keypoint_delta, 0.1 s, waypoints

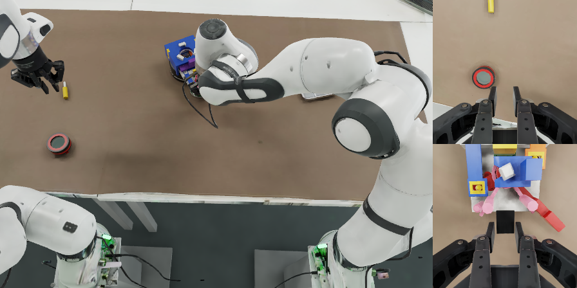R -12 959 672, -5 99 13, 90 -2 44, 30. L -451 786 561, 0 100 0, 97 0 26, 26. Camera 1031, 2 90 44, 100 -2 0

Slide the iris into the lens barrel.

R500502499493500494507500502 L499499499496501501505501503
